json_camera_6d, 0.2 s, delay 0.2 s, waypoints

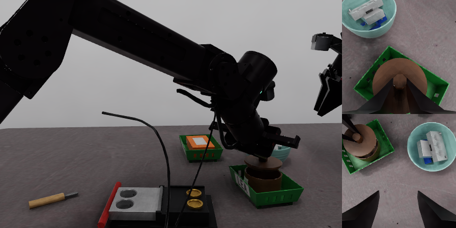R 320 -12 636, -40 85 33, 30 -22 93, 49. L 181 81 598, 48 58 66, 72 16 -67, 16. Camera 307, 0 -97 -23
{"right": {"position": [0.320, -0.012, 0.636], "rotation": [-0.864, -0.474, 0.168, 0.300, -0.217, 0.929], "gripper": 0.049}, "left": {"position": [0.181, 0.081, 0.598], "rotation": [0.493, -0.800, 0.342, 0.725, 0.159, -0.671], "gripper": 0.016}}

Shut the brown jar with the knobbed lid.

{"right": {"position": [0.319, -0.011, 0.636], "rotation": [-0.863, -0.475, 0.172, 0.305, -0.217, 0.927], "gripper": 0.049}, "left": {"position": [0.182, 0.079, 0.599], "rotation": [0.484, -0.805, 0.343, 0.731, 0.157, -0.664], "gripper": 0.001}}
